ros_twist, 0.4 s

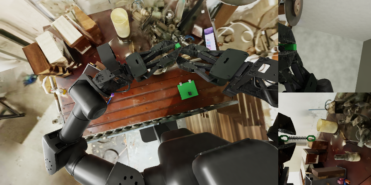R 388 -28 378, 67 52 -54, -65 76 -7, 19. L 398 -13 412, 20 -98 9, -96 -18 22, 13. Camera 288 136 700, 1 1 -100, -25 -97 -1

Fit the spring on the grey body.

right_twist: {linear: {x: -0.022, y: -0.020, z: 0.020}, angular: {x: 0.00, y: 0.00, z: 0.00}}
right_gripper: {position: 0.021}
left_twist: {linear: {x: 0.000, y: -0.001, z: -0.001}, angular: {x: 0.00, y: 0.00, z: 0.00}}
left_gripper: {position: 0.000}
